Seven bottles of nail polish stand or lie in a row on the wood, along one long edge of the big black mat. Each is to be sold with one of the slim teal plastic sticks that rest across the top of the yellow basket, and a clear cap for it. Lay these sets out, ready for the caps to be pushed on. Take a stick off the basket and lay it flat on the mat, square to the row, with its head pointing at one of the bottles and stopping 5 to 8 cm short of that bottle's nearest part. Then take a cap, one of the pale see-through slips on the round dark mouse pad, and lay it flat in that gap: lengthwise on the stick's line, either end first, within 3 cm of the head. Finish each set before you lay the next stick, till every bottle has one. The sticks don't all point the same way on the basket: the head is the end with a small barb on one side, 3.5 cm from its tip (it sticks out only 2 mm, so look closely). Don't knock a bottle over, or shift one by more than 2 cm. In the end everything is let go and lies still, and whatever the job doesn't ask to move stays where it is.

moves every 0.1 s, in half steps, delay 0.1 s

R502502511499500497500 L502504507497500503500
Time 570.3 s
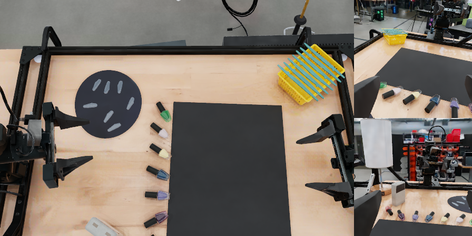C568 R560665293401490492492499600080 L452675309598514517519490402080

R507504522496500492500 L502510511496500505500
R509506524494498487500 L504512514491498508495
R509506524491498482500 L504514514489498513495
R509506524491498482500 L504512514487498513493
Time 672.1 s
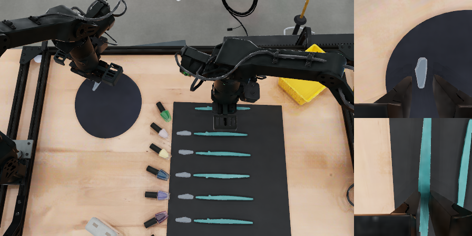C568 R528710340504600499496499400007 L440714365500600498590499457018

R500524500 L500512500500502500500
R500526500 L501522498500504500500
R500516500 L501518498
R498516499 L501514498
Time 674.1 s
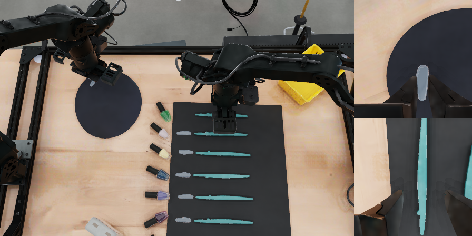C568 R528714340504600499496499400039 L440713365500600498590499456008

hold
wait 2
R506496500
R524482498500502500500
R552468496500506500500
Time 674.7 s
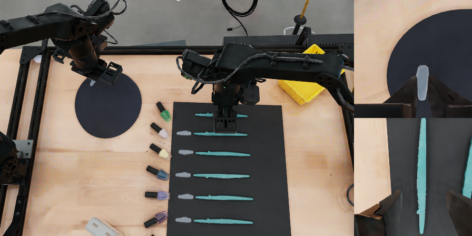C568 R529713340503600499496499400040 L440712365500600498590499456008

R575456492500508500500
R594454485500508500500
R606456481500510500500
R614464475500510500500
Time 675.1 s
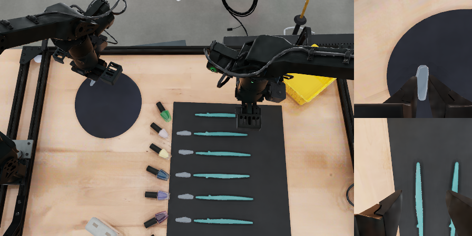C568 R544704338502600499490499400040 L440712365500600498590499456008

R611472470500510500500
R604484468501510498500
R589494467500508500500
R568500474500506500500
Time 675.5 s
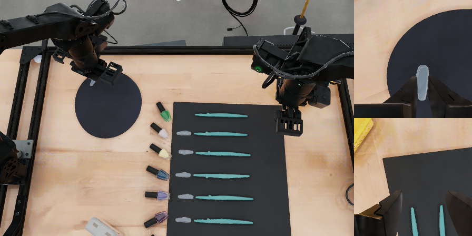C568 R566698332503600499484499401040 L440712365500600498590499456008

R544502483
R516500495
R504500499
hold
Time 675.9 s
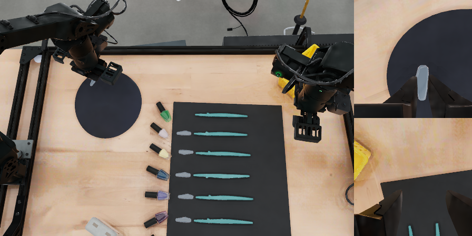C568 R573698329503600499482499402040 L440712365500600498590499456008

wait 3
L506500502500504500500
L522498503500512500500
L546494507500522500500
L571490507500534500500
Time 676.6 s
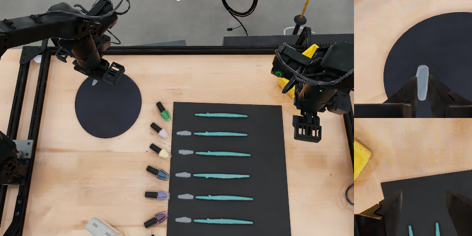C568 R573698329503600499482499402040 L443712366499600498587499451008

L592490504500544500500
L607492496500550500500
L617494485500556500500
L623498472500560500500
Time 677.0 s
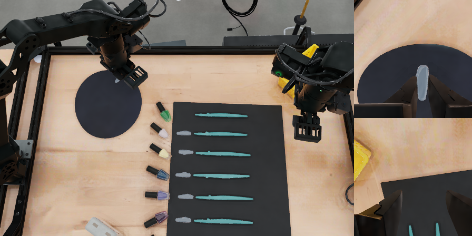C568 R573698329503600499482499402040 L462711365499600498568499427008

L628500459500562500500
L623504449500560500500
L612506439500558500500
L598510434500552500500
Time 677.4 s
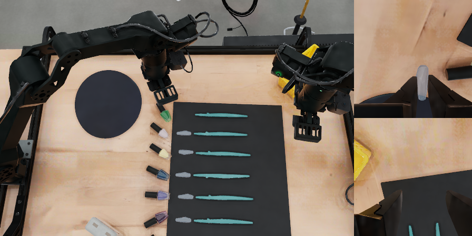C568 R573698329503600499482499402040 L487711356498600498532499405008

L583510435500546500500
L566510442500540500500
L547508455500530500500
L529506472500518500500
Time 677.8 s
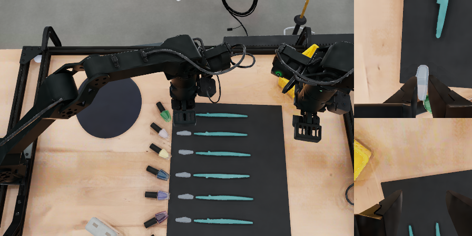C568 R573698329503600499482499402040 L502714344498600498501498400008

L510502491500506500500
hold
hold
hold
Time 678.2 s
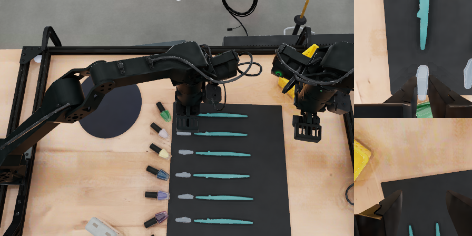C568 R573698329503600499482499402040 L504714342497600498497498400008

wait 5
L503510499
L501518498
L499518497
L499516497
L500518500
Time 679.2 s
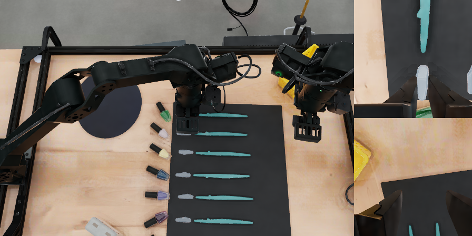C568 R573698329503600499482499402040 L504717342497600498496498400008

L500512500
L500508500
L500508500
L500506500500500500512
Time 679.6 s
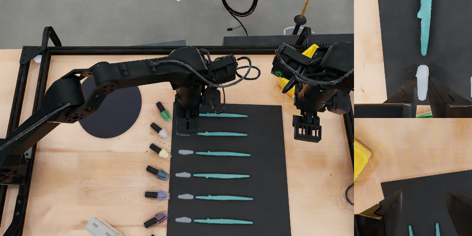C568 R573698329503600499482499402040 L504719342498600498497498400008

L500504500500500500512
L498492499500500500508
L498480499
L500474500
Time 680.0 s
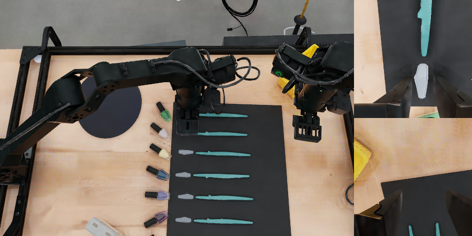C568 R573698329503600499482499402040 L504719342498600498497498400018

L502474501
L500478500500500500522
L500482500500500500522
L500492500500500500514
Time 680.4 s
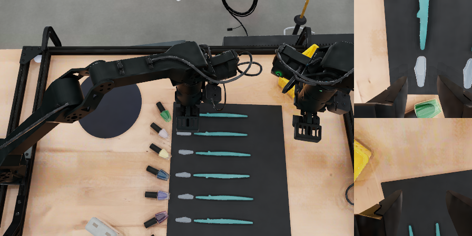C568 R573698329503600499482499402040 L504714342498600498496498400032

hold
hold
hold
L496498499
L487490500
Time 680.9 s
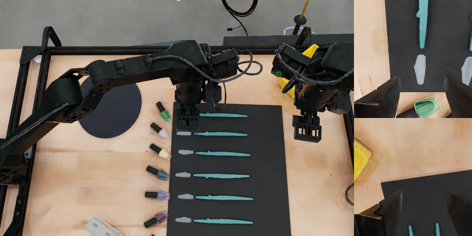C568 R573698329503600499482499402040 L504713342498600498496498400040

L475480500500498500500
L460468499500496500500
L446462498
L434458497500494500500
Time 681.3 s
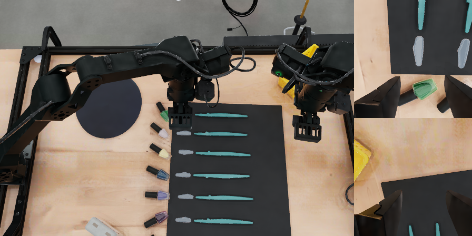C568 R573698329503600499482499402040 L498708341498600498498498400040

L423458491500494500500
L412462485500492500500
L405468482500494500500
L400476479500494500500
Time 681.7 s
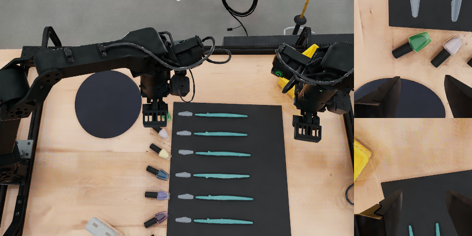C568 R573698329503600499482499402040 L482699339498600499502499400040

L399482474500494500500
L398490472500494500500
L403498469500494500500
L412506472500494500500
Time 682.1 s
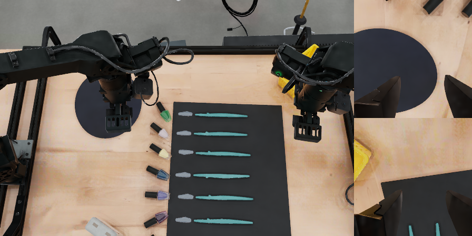C568 R573698329503600499482499402040 L462695334498600499507499400040

L422510474500494500500
L436512476
L455510483
L474506489500498500500
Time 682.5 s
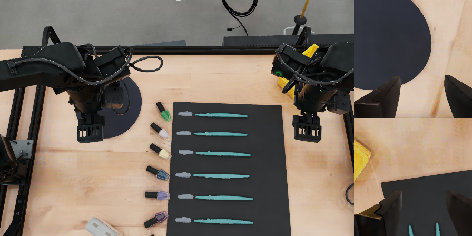C568 R573698329503600499482499402040 L448697330499600499511499401040

L489502496
hold
hold
hold
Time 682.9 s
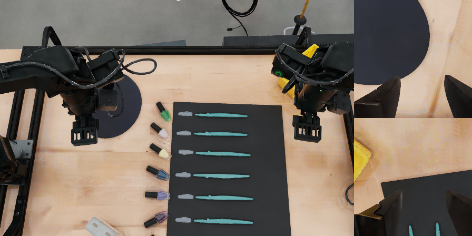C568 R573698329503600499482499402040 L445697329499600499511499401040

hold
hold
hold
hold
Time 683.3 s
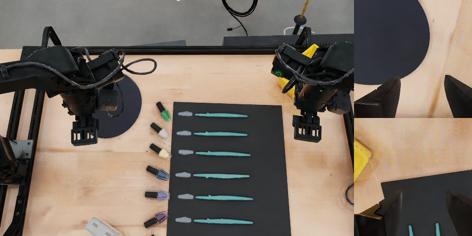C568 R573698329503600499482499402040 L445697329499600499511499401040

hold
hold
hold
hold
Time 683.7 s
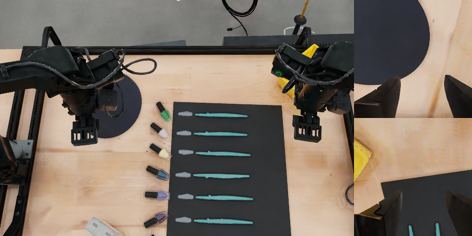C568 R573698329503600499482499402040 L445697329499600499511499401040

hold
hold
hold
hold
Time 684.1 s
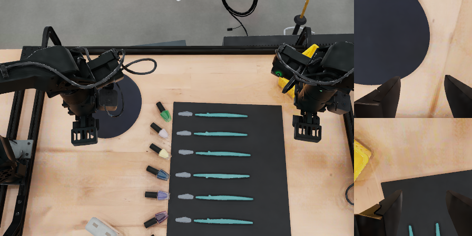C568 R573698329503600499482499402040 L445697329499600499511499401040

done
